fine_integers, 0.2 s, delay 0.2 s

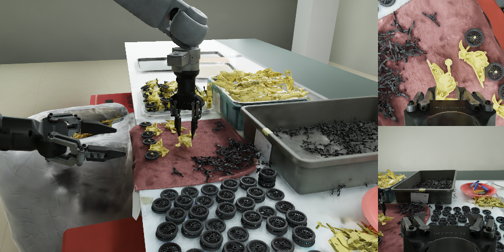R 432 -209 189, 95 18 -25, 17 -98 -7, 80. L 611 109 38, -3 -7 -100, -85 52 -1, 38. Camera 453 -701 421, 19 90 -39, 98 -20 0
43204,-20903,18937,-23637,-1372,-18106,7981,61120,10928,3779,15124,-26890,708,3778

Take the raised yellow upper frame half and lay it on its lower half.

44886,-18160,20069,-22053,-1563,-17054,7448,60911,10815,8949,15400,-25495,2697,2668
